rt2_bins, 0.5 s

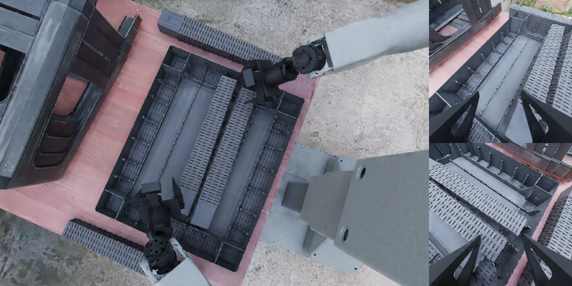R 400 -234 112, 61 35 -71, 56 -83 7, 77. L 540 105 131, 37 -65 -66, -88 -48 -3, 78. Camera 397 37 967, 4 -11 -99, -95 -32 -1

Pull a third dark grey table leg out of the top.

0 123 159 130 129 127 198 35 125 94 128 128 128 91 33
